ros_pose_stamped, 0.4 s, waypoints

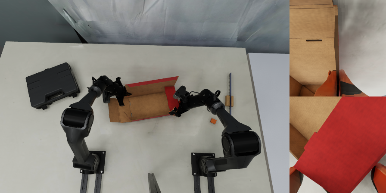R 286 -147 78, -1 48 -88, 71 -61 -34, 90. L 365 119 66, 9 -59 -80, 98 19 -3, 2. Camera 60 22 971, 31 0 -95, 2 -100 0
right_pose: {position: {x: 0.2858, y: -0.1473, z: 0.0776}, orientation: {x: -0.893, y: -0.375, z: -0.091, w: 0.231}}
right_gripper: {position: 0.0895}
left_pose: {position: {x: 0.3645, y: 0.1190, z: 0.0663}, orientation: {x: 0.602, y: 0.734, z: -0.210, w: 0.236}}
left_gripper: {position: 0.0024}

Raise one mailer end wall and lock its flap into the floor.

right_pose: {position: {x: 0.2879, y: -0.1442, z: 0.0826}, orientation: {x: -0.913, y: -0.243, z: -0.088, w: 0.314}}
right_gripper: {position: 0.0826}
left_pose: {position: {x: 0.3618, y: 0.1128, z: 0.0653}, orientation: {x: 0.581, y: 0.750, z: -0.215, w: 0.231}}
left_gripper: {position: 0.0000}
